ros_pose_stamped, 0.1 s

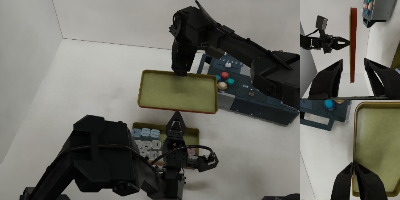R 432 -43 185, 0 0 -100, -99 11 0, 2. L 263 -27 176, 99 -13 0, 0 0 -100, 47. Camera -110 44 820, 57 0 -82, 0 -100 0
right_pose: {position: {x: 0.4317, y: -0.0429, z: 0.1854}, orientation: {x: 0.669, y: -0.743, z: -0.001, w: 0.000}}
right_gripper: {position: 0.0020}
left_pose: {position: {x: 0.2634, y: -0.0272, z: 0.1756}, orientation: {x: -0.466, y: 0.532, z: -0.532, w: 0.467}}
left_gripper: {position: 0.0467}

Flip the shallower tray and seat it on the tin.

right_pose: {position: {x: 0.4318, y: -0.0427, z: 0.1855}, orientation: {x: 0.669, y: -0.743, z: -0.001, w: 0.000}}
right_gripper: {position: 0.0000}
left_pose: {position: {x: 0.2885, y: -0.0259, z: 0.1764}, orientation: {x: -0.469, y: 0.530, z: -0.527, w: 0.471}}
left_gripper: {position: 0.0457}
